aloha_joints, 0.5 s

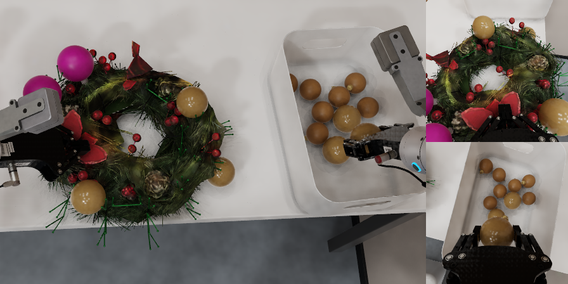R joints 65 55 -62 -76 67 65 -1, 569 -375 155, 43 0 -90, 30 -94 15, 48. L joints -53 16 45 -39 -14 4 -60, 583 33 91, 22 -79 -57, -97 -25 -3, 1. Camera 294 -4 855, 36 -18 -92, -7 -98 17
[-0.930, 0.286, 0.792, -0.684, -0.249, 0.073, -1.040, 0.01, 1.137, 0.957, -1.089, -1.335, 1.162, 1.131, -0.009, 0.66]

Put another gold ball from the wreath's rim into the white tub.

[-0.913, 0.296, 0.809, -0.676, -0.235, 0.088, -1.037, 0.04, 1.100, 0.939, -1.167, -1.216, 1.077, 0.983, 0.098, 0.07]
